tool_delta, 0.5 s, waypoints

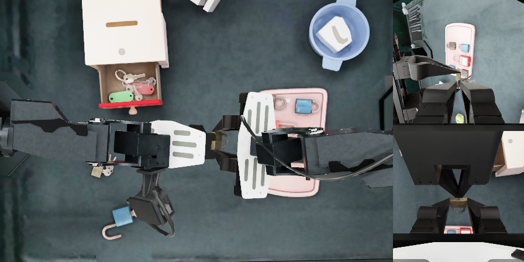R 34 671 -31, -50 87 2, 6 0 100, 29. L 13 662 -31, 65 76 -4, -76 65 4, 4. Camera 869, 0 100 -2, 100 0 0

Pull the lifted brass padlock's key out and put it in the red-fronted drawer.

R500499500500500500471 L500500467500500500496
